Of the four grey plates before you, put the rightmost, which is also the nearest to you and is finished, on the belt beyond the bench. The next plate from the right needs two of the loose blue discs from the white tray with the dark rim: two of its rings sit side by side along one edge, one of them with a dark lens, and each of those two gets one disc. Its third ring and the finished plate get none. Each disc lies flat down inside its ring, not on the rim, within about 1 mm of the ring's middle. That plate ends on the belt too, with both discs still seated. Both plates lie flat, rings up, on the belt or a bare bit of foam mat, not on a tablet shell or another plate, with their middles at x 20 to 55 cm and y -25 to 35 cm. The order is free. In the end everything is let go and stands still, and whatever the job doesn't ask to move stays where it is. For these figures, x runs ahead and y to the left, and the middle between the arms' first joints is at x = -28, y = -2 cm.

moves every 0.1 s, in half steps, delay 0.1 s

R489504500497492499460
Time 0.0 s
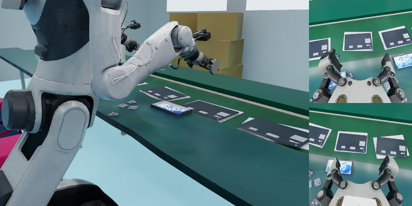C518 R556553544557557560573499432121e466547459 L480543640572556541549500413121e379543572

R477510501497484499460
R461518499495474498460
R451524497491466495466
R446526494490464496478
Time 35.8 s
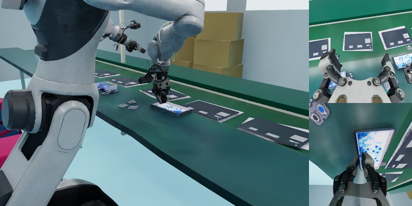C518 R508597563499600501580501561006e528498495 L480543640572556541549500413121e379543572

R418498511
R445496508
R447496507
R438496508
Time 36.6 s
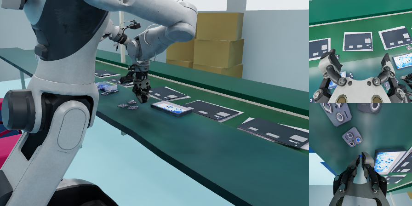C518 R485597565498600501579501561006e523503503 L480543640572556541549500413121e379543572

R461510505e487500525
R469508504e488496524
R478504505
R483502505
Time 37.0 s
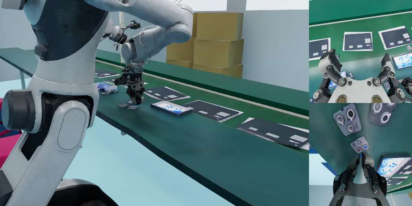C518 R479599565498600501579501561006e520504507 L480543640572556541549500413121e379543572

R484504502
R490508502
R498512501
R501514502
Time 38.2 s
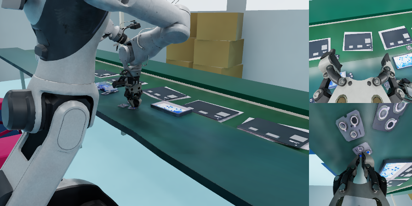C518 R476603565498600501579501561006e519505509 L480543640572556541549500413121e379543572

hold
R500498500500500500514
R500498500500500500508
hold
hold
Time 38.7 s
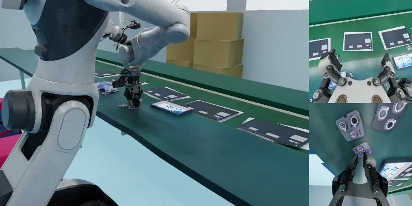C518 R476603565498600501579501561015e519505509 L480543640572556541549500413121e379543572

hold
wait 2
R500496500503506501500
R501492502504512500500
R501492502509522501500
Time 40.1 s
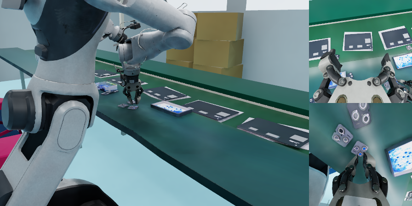C518 R477599566501598519599496517014e521510499 L480543640572556541549500413121e379543572

R495500504512532502500e489538468
R495500504512534502500e484544466
R490500502513534505500
R494500502512534504500
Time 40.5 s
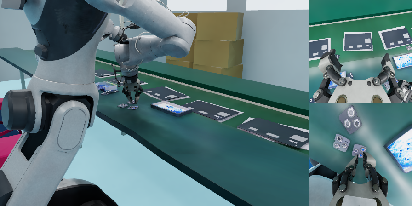C518 R477598567506596527600496492014e519517493 L480543640572556541549500413121e379543572

R496500502512532504500
R493500505512532504500
R494500502512534504500e412606424
R486508493505524507500
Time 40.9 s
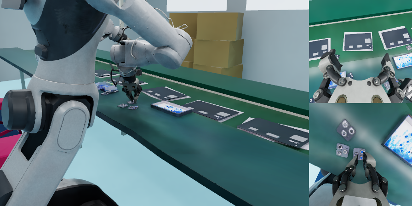C518 R477596569514593535595498470014e514525487 L480543640572556541549500413121e379543572

R484512487499508507500
R497504497
hold
hold
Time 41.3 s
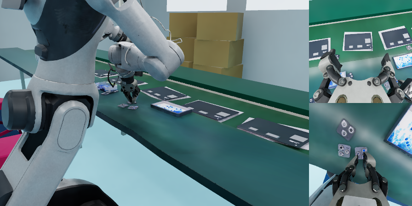C518 R475597568513593535593501463014e507533481 L480543640572556541549500413121e379543572

hold
R502510499500500500540
R502520499500500500540
R501516497500500500530
R499514498498500501511e469524483
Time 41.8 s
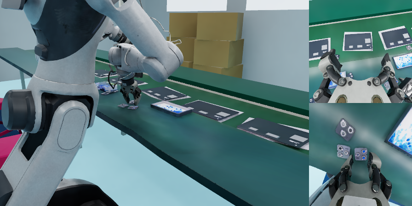C518 R476599568513593536593501463049e506534480 L480543640572556541549500413121e379543572

R500514500e464528480
R494520496
R493518499
R499514503
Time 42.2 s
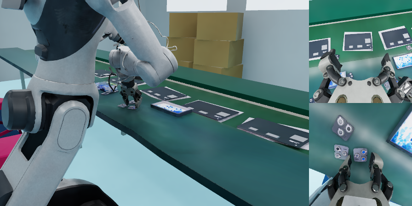C518 R476602568513593535593501463055e501538478 L480543640572556541549500413121e379543572

R498514501e469518487
R498508501e473516487
R492506497
R496502500
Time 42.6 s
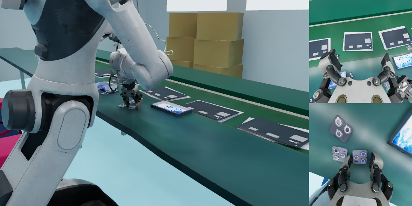C518 R476604568513593535593501463055e497540476 L480543640572556541549500413121e379543572

R496502500
R496502500
R497502499
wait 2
R499502498500500500494
R499502498500500500494
R499502498500500500489
R501500497500500500489
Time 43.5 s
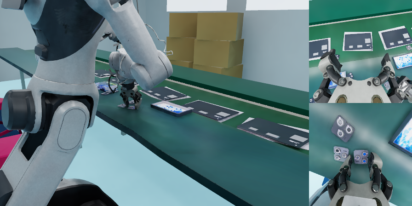C518 R476604569513593536593501463050e497540476 L480543640572556541549500413121e379543572

R501500497500502500489
R504502498499502498489
R502502499499500498489
R502502499500500500494
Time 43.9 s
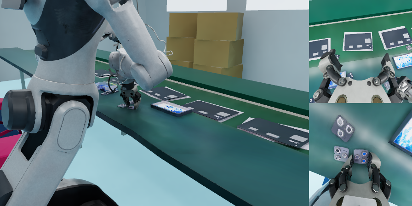C518 R475604569513593536593501463042e497540476 L480543640572556541549500413121e379543572

R502502499500500500494
R502502499500500500494
R502502499500500500504
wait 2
R502480499499502498500
R502456499499504498500
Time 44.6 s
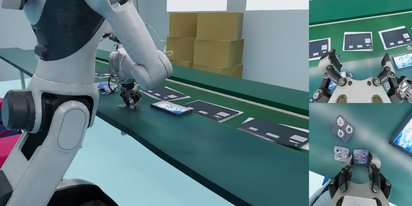C518 R475604568513593535593501463042e497540477 L480543640572556541549500413121e379543572

R523452525502506499500
R545460551504510500500e493502525
R554468556504512498500e486506528
R547478556504512500500
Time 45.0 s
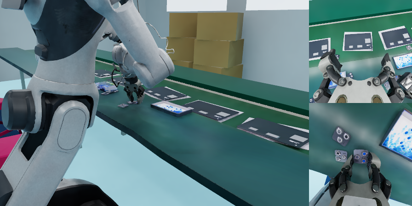C518 R481597572515593533591500458042e498539480 L480543640572556541549500413121e379543572

R547488556503510501500
R558490560504512498500
R557488563504512498500
R554490562502512499500e485496547
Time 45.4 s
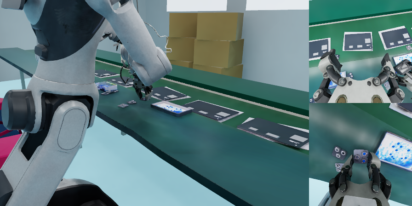C518 R491597581517593532587500451042e497539487 L480543640572556541549500413121e379543572

R554488562504512498500e483494548
R553490560504512500500
R553490560503512501500
R556488561502512499500
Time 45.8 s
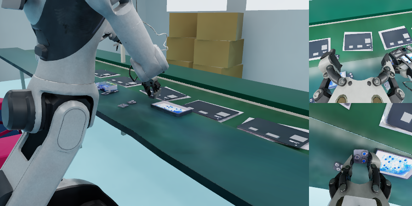C518 R502597591520593530583500444042e495537496 L480543640572556541549500413121e379543572

R555486564504510498500
R554488562504510498500
R553488560502512499500
R541512552503512501500
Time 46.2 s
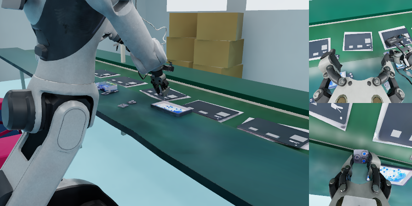C518 R513597601523593529579500438042e493532507 L480543640572556541549500413121e379543572

R530536542504510500500
R520548526500510500500
R508540518
R498528516
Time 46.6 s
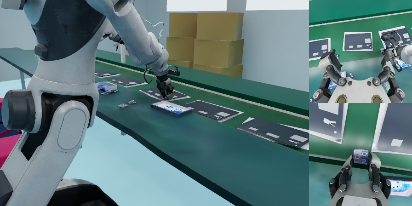C518 R519605607525593527574500433042e490528516 L480543640572556541549500413121e379543572

R496524510
R499520507
R499512509
R499508509
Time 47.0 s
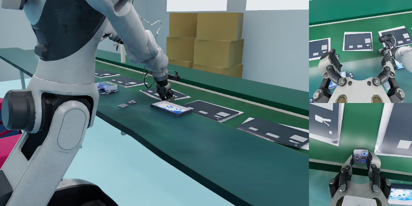C518 R519612607525593527574500432042e487526520 L480543640572556541549500413121e379543572

R499506509
R499506509
R498504512
R498504512
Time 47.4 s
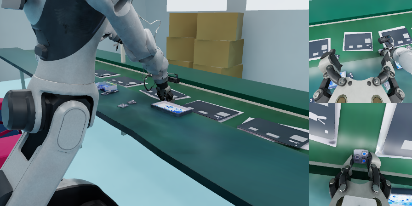C518 R519615607525593527574500432042e485525522 L480543640572556541549500413121e379543572

R499500507
R500500500
R500500500
hold
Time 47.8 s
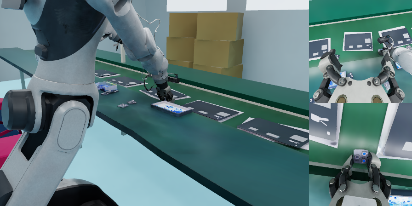C518 R519615608525593528574501433042e485524523 L480543640572556541549500413121e379543572

hold
hold
R501498502500500500515
R501498502500500500515
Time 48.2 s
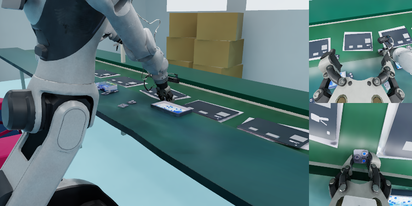C518 R519615608525593528574501433043e485524522 L480543640572556541549500413121e379543572

R500478500500500500511
R499456503
R495424498
R489404489
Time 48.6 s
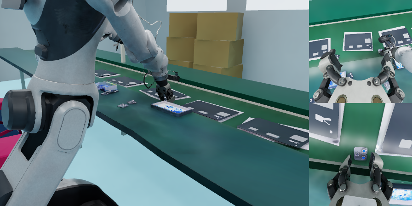C518 R518610607524593526573500432055e487526519 L480543640572556541549500413121e379543572

R493436494
R501476502
hold
R501496502
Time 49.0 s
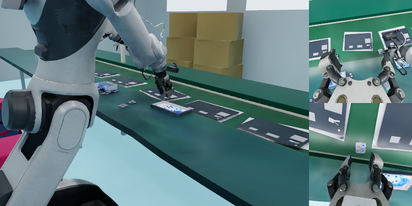C518 R517600605525593528574501433055e491529513 L480543640572556541549500413121e379543572

R502496504
R502496504
R502496504
R501496502
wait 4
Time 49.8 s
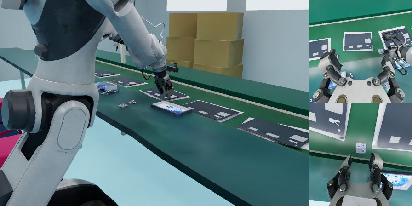C518 R517599606525593528574501433055e491529513 L480543640572556541549500413121e379543572

hold
hold
hold
hold
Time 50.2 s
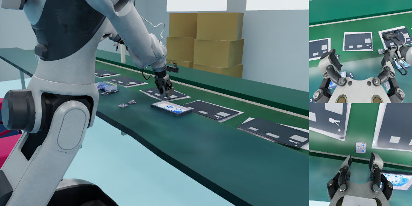C518 R517599606525593528574501433055e491529513 L480543640572556541549500413121e379543572

hold
hold
hold
hold
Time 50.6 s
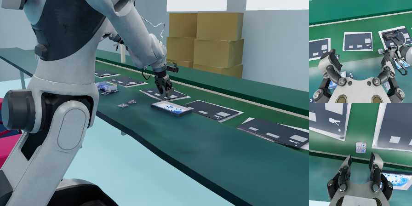C518 R517599606525593528574501433055e491529513 L480543640572556541549500413121e379543572

hold
hold
hold
hold
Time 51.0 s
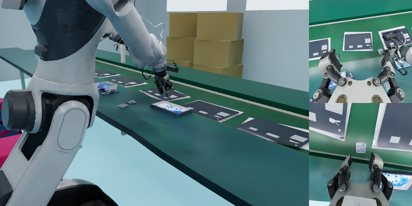C518 R517599606525593528574501433055e491529513 L480543640572556541549500413121e379543572

done
